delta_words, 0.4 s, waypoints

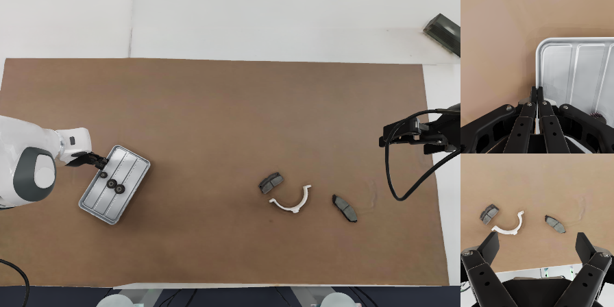R 364 427 74, -1 100 -8, 99 -1 -16, 88. L -412 727 71, 10 99 -6, 88 -12 -46, 4. Camera 764, 2 99 13, 100 -2 0

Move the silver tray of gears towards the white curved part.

R left 24 down 13 near 3 cw 2 close 41 L right 61 up 22 near 53 tipaway 1 ccw 14 tipleft 1 close 4
